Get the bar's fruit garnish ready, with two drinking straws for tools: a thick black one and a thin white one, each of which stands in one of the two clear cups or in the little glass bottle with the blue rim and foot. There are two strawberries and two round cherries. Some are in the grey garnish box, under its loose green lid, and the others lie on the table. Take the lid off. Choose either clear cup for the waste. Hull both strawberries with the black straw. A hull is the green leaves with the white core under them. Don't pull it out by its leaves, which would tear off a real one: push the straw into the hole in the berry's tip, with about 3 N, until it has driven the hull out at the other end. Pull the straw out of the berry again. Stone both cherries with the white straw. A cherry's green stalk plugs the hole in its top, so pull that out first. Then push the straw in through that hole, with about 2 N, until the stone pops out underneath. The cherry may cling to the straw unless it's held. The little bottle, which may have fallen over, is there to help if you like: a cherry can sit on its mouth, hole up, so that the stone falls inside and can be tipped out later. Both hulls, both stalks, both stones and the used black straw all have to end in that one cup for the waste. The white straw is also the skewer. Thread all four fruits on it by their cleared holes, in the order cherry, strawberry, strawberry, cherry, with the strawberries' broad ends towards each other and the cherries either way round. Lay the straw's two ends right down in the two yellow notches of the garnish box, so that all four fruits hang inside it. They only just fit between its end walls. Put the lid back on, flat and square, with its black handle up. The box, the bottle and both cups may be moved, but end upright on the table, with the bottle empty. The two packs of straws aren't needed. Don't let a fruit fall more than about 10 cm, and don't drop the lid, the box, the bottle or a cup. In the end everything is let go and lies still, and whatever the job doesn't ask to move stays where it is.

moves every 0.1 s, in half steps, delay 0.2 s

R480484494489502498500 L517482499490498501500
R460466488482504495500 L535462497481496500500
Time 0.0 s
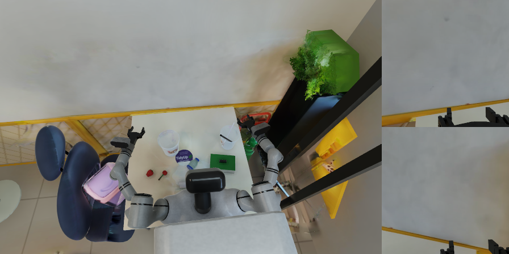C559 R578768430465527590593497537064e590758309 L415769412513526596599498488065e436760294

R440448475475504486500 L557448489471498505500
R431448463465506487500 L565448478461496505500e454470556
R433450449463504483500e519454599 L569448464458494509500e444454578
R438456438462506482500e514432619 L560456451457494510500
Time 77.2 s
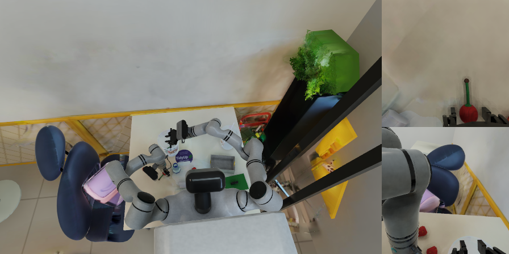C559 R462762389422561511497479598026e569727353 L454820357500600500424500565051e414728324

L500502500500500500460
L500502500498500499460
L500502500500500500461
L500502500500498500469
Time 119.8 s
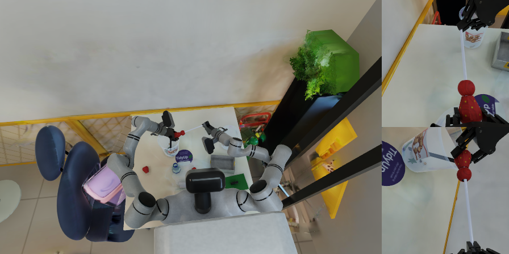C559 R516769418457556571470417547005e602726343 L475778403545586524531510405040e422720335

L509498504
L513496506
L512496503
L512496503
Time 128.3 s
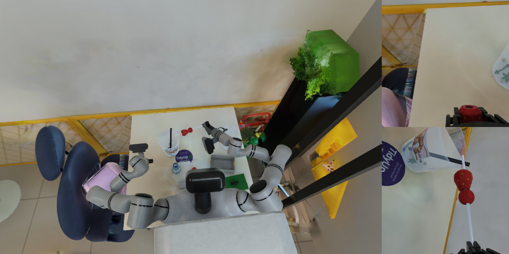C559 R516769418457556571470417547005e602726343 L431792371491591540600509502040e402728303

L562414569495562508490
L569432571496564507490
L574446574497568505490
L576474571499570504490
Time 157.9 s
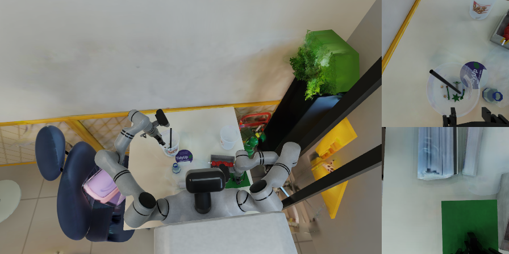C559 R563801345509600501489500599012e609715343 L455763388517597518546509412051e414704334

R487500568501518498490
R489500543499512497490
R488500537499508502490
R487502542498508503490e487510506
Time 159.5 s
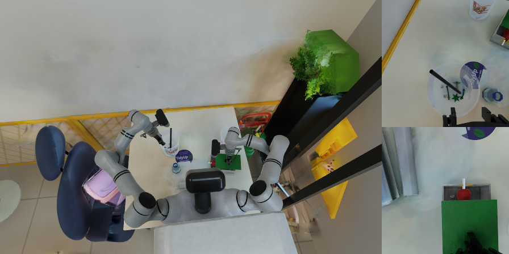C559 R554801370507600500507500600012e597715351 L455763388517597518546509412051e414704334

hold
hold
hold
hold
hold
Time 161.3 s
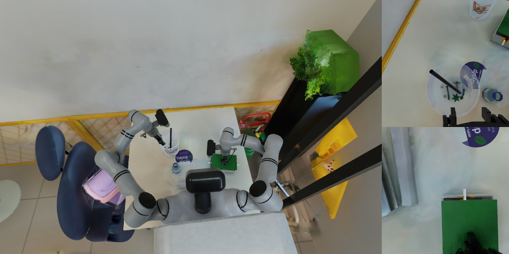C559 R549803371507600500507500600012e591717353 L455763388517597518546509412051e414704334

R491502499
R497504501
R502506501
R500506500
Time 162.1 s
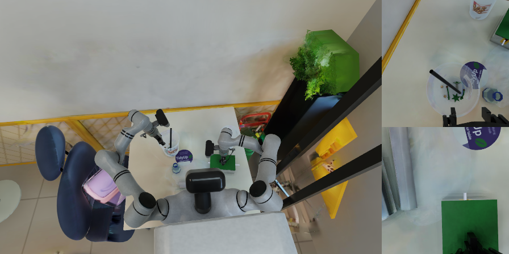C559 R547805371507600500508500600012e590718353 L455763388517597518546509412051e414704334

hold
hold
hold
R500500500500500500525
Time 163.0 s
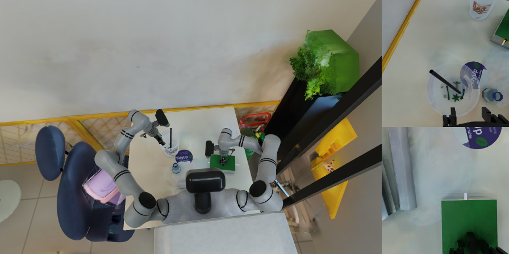C559 R547805371507600500507500600035e590717353 L455763388517597518546509412051e414704334

hold
R500470500
R500440500
R514432500
R533438497
R543440497
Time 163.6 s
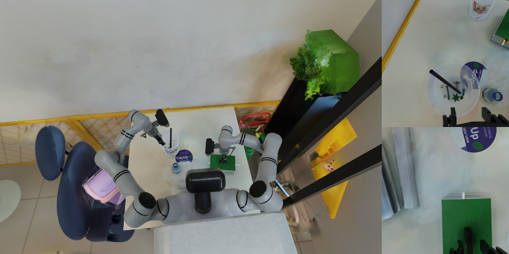C559 R548796371507600499508500600035e592713353 L455763388517597518546509412051e414704334

R543440497
R533452497
R525466497
R514482497
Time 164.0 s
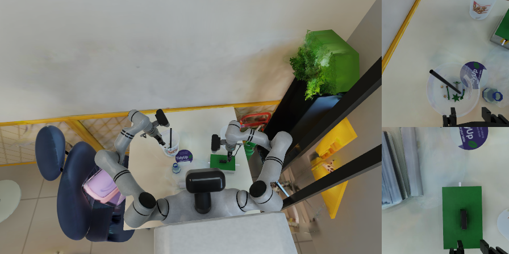C559 R555785371507600500508500600035e598707352 L455763388517597518546509412051e414704334

R507494497
R501498496
hold
hold
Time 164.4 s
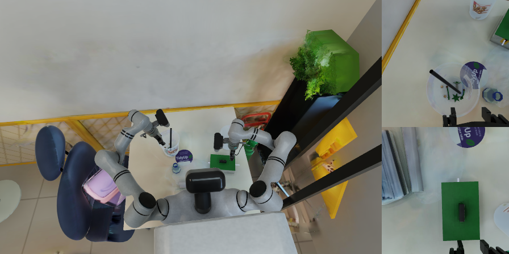C559 R557783370507600500508500600035e600705351 L455763388517597518546509412051e414704334

hold
hold
hold
hold
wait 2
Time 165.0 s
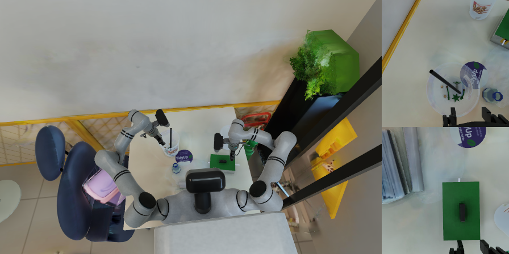C559 R557783370507600500508500600035e600705351 L455763388517597518546509412051e414704334

hold
hold
hold
hold
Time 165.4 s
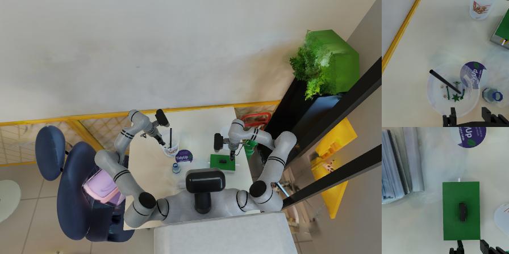C559 R557783370507600500508500600035e600705351 L455763388517597518546509412051e414704334

hold
hold
hold
hold
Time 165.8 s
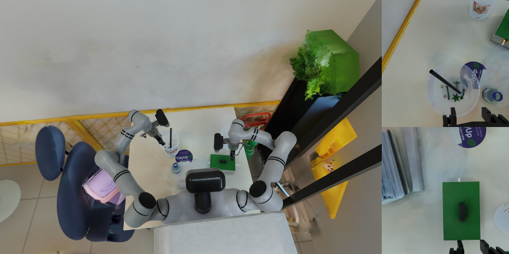C559 R557783370507600500508500600035e600705351 L455763388517597518546509412051e414704334

done
